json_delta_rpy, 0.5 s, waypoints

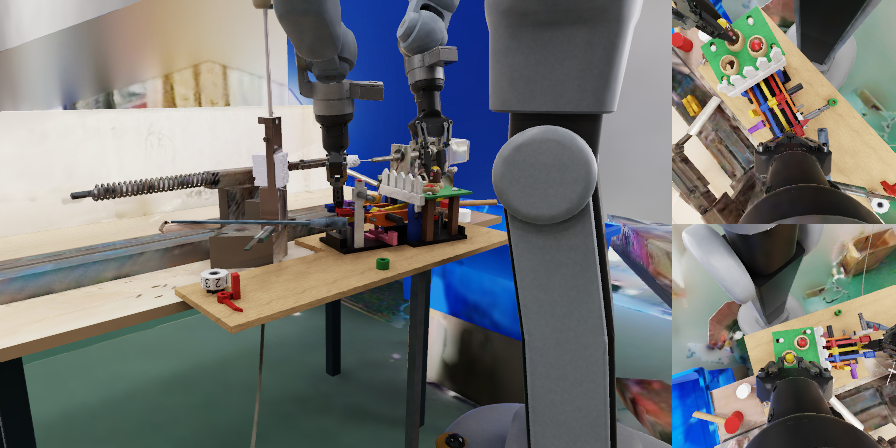R 232 -130 141, -19 18 -97, 68 74 1, 25. L 363 55 84, 0 -11 -99, -42 90 -10, 0. Camera -71 926 307, 44 -86 -25, -89 -45 0

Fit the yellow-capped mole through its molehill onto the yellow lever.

{"right": {"position": {"x": -0.7, "y": 0.5, "z": 0.3}, "rotation": {"roll": -0.3, "pitch": 0.2, "yaw": 20.9}, "grip": 0.00}, "left": {"position": {"x": -0.9, "y": 1.2, "z": -1.8}, "rotation": {"roll": 0.2, "pitch": 0.1, "yaw": 0.0}}}
